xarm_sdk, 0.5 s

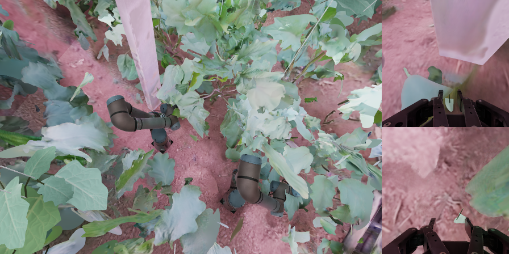R 259 -629 48, -1 -3 -100, 61 79 -3, 61. L 225 516 62, -14 52 -85, 96 27 1, 30. Camera -280 -187 1758, 29 24 -92, 64 -77 0
right.set_servo_cartesian([258.7, -629.3, 48.5, -178.3, 0.3, 142.6])
right.set_gripper_position(589)
left.set_servo_cartesian([224.7, 516.0, 61.8, 179.5, -32.2, 106.0])
left.set_gripper_position(291)

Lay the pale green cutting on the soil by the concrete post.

right.set_servo_cartesian([274.7, -589.9, 33.6, -178.9, 1.5, 118.1])
right.set_gripper_position(584)
left.set_servo_cartesian([225.0, 515.8, 61.9, 179.5, -32.2, 106.0])
